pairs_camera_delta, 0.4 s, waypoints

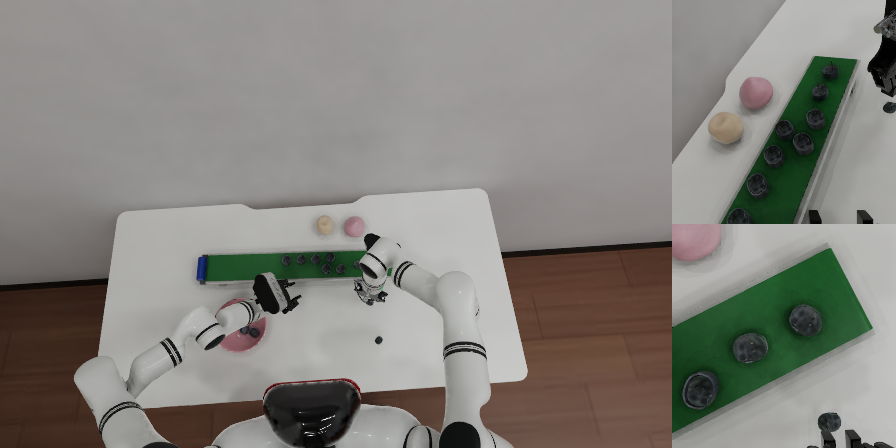R 96 208 1262, 1 40 92, 92 35 -17, 13. L -118 186 1222, 48 -11 87, 45 88 -13, 34. Camera 1296, -1 -40 -92

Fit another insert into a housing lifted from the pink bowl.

R: position x=+0 y=+0 z=+0 grip=+1 | L: position x=-64 y=+27 z=-24 rotation rx=-2.0 ry=-0.6 rz=+31.1 grip=+1
